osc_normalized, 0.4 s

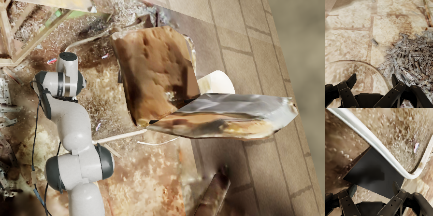R 603 -631 31, -42 -28 -86, -71 -49 51, 89. L 349 475 404, 49 2 -87, 1 -100 -2, 89. Camera 324 166 1376, 10 -74 -67, -26 -67 70

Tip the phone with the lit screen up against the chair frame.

[0.047, -0.084, 0.011, -0.017, 0.039, 0.461, -1.00, 0.000, 0.000, 0.000, 0.000, 0.000, 0.000, -1.00]
